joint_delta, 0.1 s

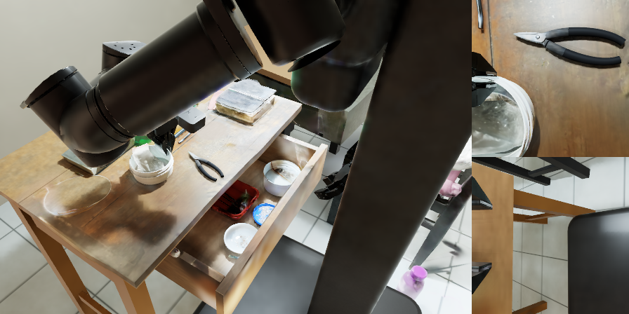R joints 16 -38 95 -76 134 45 59, 16 -190 -140, 66 -1 -75, 2 100 0, 57. L joints -51 34 -81 -91 -45 -35 -74, 374 82 46, 6 0 -100, 10 100 0, 5. Camera -166 576 642, 41 -63 -66, -84 -54 0

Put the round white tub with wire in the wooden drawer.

R500500500500500500500501 L495506505486517501483495
